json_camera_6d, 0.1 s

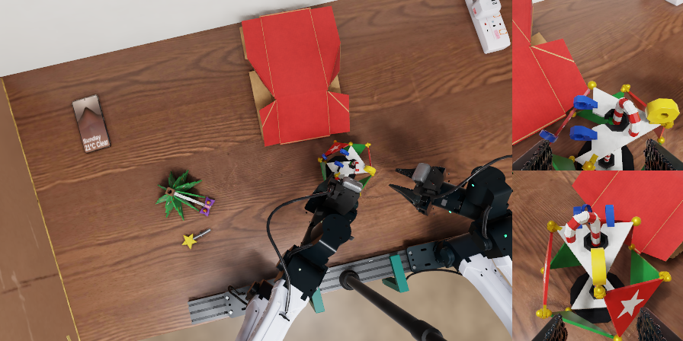R 333 21 854, -77 -33 54, 46 -88 11, 38. L 195 28 834, 43 -74 53, 89 44 -11, 48. Camera 1043, 0 -13 -99
{"right": {"position": [0.333, 0.021, 0.854], "rotation": [-0.441, -0.334, -0.833, 0.458, -0.882, 0.111], "gripper": 0.038}, "left": {"position": [0.195, 0.028, 0.834], "rotation": [0.149, -0.516, -0.844, 0.891, 0.440, -0.111], "gripper": 0.048}}

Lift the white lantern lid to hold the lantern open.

{"right": {"position": [0.328, 0.018, 0.858], "rotation": [-0.442, -0.341, -0.830, 0.462, -0.879, 0.115], "gripper": 0.037}, "left": {"position": [0.200, 0.035, 0.845], "rotation": [0.192, -0.504, -0.842, 0.881, 0.467, -0.078], "gripper": 0.047}}
